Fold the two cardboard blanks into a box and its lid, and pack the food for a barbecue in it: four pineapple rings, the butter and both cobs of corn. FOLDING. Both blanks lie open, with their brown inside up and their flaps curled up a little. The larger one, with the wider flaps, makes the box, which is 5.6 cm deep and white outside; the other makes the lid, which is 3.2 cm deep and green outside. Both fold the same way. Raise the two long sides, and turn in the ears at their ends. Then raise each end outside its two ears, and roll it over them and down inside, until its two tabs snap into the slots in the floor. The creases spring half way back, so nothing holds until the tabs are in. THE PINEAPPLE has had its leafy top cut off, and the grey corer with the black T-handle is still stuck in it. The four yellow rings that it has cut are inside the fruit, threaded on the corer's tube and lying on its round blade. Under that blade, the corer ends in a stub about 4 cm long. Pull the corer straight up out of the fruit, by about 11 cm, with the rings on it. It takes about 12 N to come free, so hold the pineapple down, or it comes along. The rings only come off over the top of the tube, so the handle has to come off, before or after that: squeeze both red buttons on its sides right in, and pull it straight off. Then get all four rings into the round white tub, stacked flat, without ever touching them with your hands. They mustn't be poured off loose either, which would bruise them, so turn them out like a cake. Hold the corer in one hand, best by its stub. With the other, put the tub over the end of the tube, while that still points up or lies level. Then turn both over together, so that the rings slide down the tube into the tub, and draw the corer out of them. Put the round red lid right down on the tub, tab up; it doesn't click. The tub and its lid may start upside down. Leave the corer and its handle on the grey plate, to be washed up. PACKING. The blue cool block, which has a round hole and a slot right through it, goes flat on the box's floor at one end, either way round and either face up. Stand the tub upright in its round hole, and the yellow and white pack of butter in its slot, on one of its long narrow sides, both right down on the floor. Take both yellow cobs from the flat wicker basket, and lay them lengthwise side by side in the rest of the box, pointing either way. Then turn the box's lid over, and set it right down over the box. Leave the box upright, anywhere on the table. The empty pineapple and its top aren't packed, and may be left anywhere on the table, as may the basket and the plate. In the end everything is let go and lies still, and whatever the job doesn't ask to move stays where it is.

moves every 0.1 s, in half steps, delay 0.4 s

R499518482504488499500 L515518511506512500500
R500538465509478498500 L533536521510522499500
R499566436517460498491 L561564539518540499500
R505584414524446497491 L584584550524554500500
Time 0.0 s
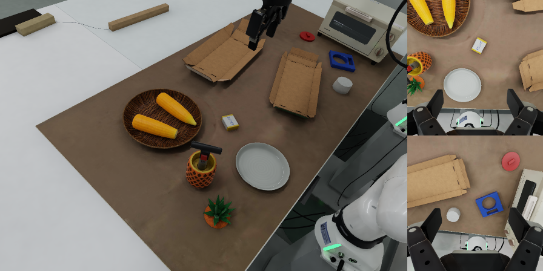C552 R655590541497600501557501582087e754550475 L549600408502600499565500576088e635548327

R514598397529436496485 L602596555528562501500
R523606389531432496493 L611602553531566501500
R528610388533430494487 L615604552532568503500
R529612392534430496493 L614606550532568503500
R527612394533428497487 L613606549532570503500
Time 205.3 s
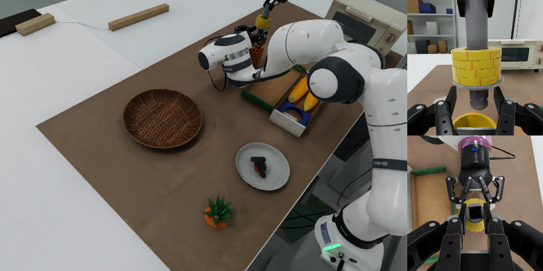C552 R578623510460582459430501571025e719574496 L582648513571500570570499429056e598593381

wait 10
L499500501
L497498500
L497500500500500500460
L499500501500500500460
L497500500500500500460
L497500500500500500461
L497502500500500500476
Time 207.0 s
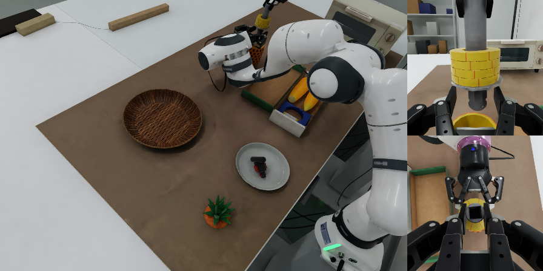C552 R578623510459582459430501571025e719574496 L582648513571500570570499429055e598593381

L497502500500500500476
L497502500500500500476
hold
hold
hold
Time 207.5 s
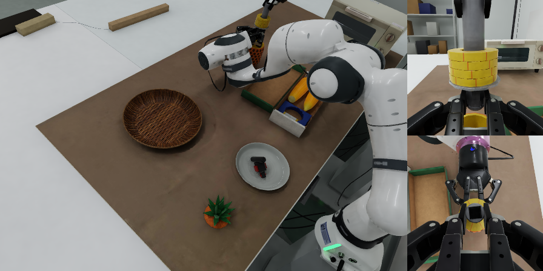C552 R577623510459582460430500571025e719574496 L582648513571500570570500429025e598593381

R501500499501500499519
R501502499501500499519
R501500499501500499519
R501500499501500499512
R514482512 L503496500
R526464525 L504494502
R541448539 L506494500
R552438548500500500500 L506496500
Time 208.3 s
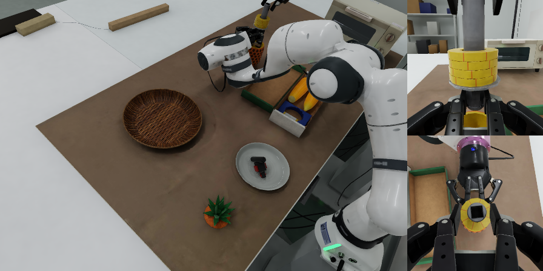C552 R577623510459582460430500571043e719574496 L581649513571500571571499429025e598593381

R559456538499496501500 L506498500
R563478524497492503500 L506498500
R576514503496486501506 L506498500
R591542487494482503506 L506498500
R619566475494476503510 L504498499
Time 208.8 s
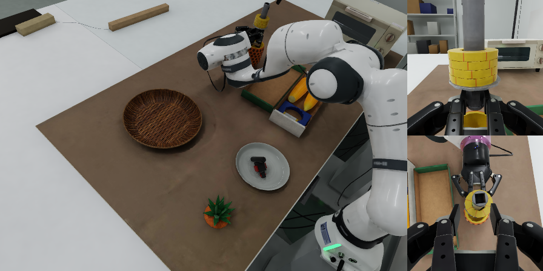C552 R583616514460582460430500571043e722571496 L581648513571500571571500429025e598593381

R641578471494472505505
R658588469495470507510
R669590465495470507506
R674592462497470506510
R676592458495470507505
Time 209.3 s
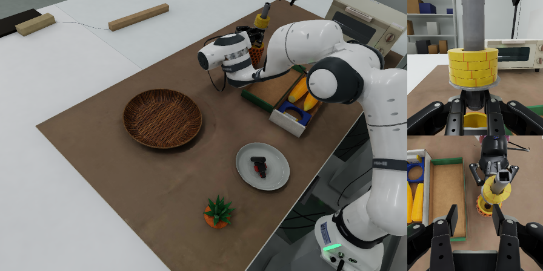C552 R597619513463580452423503564051e732565495 L581648514571500571571500429025e598593381

R674590459495470507510
R672588459495468507506
R669586462495468507511
R664584463495468510506
R663582465494470511510
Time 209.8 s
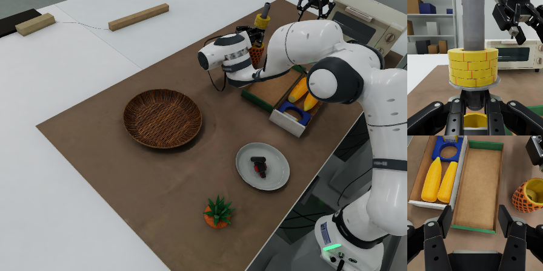C552 R623634508471575441412504548064e744556489 L582648514571500570570500429025e598593381

R662580463494470511505
R656580466493470510510
R650578465494470508505
R623582474497474508507
R600586482500478506500
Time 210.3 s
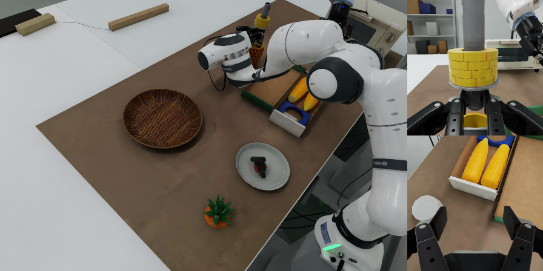C552 R657653500484571431404504526077e752551481 L582648514571500570570500429025e598593381

R563590494501484504500
R534596504506490503500
R512592510506494503500
R502586514504494502500
R497560514503494503500
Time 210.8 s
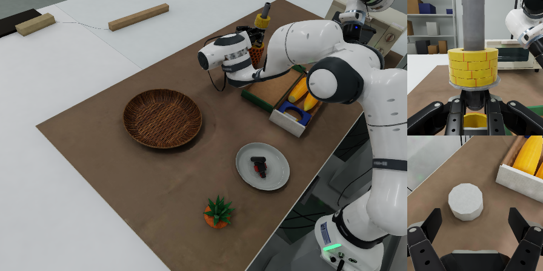C552 R681668493492565425401502512087e755550479 L582648514571500570570500429025e598593381

R494538514503494503500
R492522515504494502500
R491514517506494503500
R491510517506494503500
R491508514504496502500
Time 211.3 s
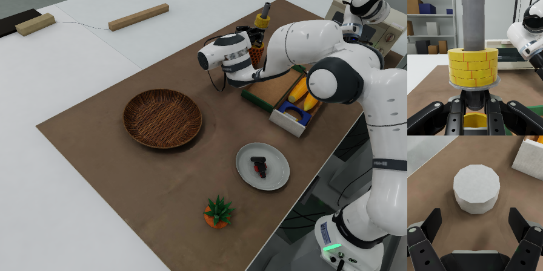C552 R685680492493566425401502511087e753552485 L581648514571500570570500429025e598593381

R491508508
R494506503
R497504500
hold
hold
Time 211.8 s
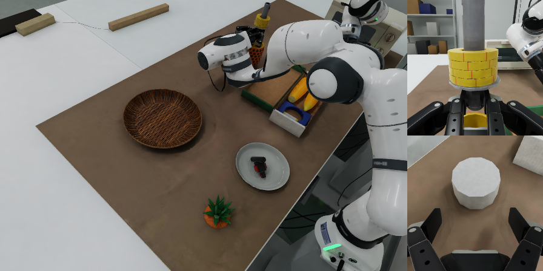C552 R684683494494567426400500509087e752553486 L581648514571500570570500429025e598593381

hold
hold
hold
R501500483
R500500467
